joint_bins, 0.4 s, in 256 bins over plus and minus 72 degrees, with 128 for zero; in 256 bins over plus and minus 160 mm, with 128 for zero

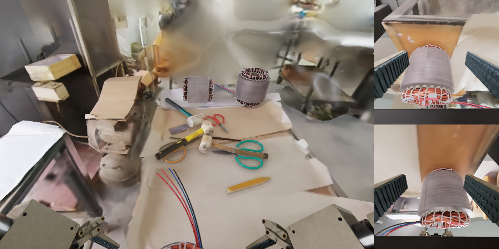R joints 73 80 135 105 144 -24 -39, 462 -124 117, -1 49 -87, -100 0 1, 76. L joints -95 75 36 -121 -151 30 -152, 462 129 117, -1 -49 -87, 100 0 -1, 76. Base. Camera 376 -1 506, 80 0 -60, 1 -100 1

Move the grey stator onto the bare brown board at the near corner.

136 113 140 120 129 98 125 255 121 112 120 141 122 160 134 255 128 128 128
